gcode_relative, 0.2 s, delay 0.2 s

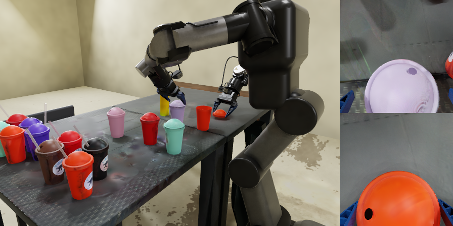R 296 -222 25, 11 65 -75, 99 -16 0, 85. L 411 59 136, -4 -67 -74, -100 6 0, 100. Camera -309 1040 459, 58 -75 -30, -79 -62 1

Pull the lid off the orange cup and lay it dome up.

T1 G91 G1 X-0.2 Y0.0 Z-3.3 A0.0 B0.0 C0.0 S49.2
T2 G91 G1 X-1.3 Y-3.0 Z-6.5 A0.0 B0.0 C0.0 S96.9
